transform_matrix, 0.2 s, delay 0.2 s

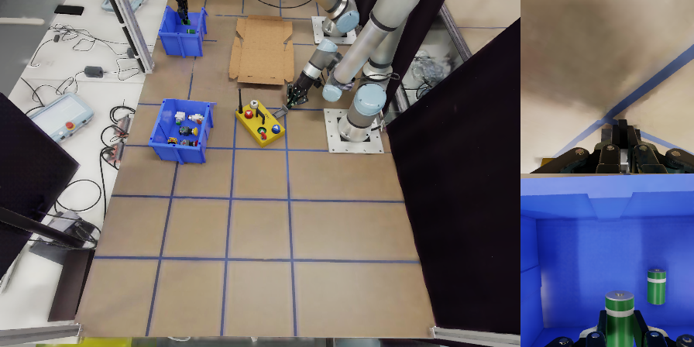R 835 -228 134, 0 1 -100, -3 -100 -1, 25. L 298 246 29, 45 35 -82, -60 80 1, 9. Camera 465 1133 1020, -3 -46 -89, -100 -1 3
right matrix: 1.000 -0.028 -0.001 0.835 -0.028 -1.000 0.007 -0.228 -0.001 -0.007 -1.000 0.134; gripper: 0.025
left matrix: -0.658 -0.602 0.452 0.298 -0.492 0.798 0.348 0.246 -0.570 0.006 -0.821 0.029; gripper: 0.009

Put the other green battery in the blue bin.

right matrix: 1.000 -0.029 -0.002 0.835 -0.029 -1.000 0.006 -0.227 -0.002 -0.006 -1.000 0.098; gripper: 0.000
left matrix: -0.658 -0.602 0.452 0.313 -0.492 0.798 0.347 0.258 -0.569 0.006 -0.822 0.029; gripper: 0.000
